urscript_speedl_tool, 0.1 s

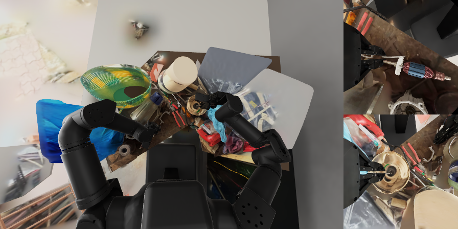R 217 867 200, -21 98 3, 14 0 99, 8. L -114 951 51, 7 98 18, -93 -1 37, 15. Camera 967, 0 99 15, 100 0 0

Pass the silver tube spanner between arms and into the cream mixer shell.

speedl(in_tool([0.004, -0.006, 0.006, 0.03, 0.00, -0.02]), a=5) # right
rq_move(213) # right
speedl(in_tool([0.000, 0.000, 0.000, 0.00, 0.00, 0.05]), a=5) # left
rq_move(255) # left
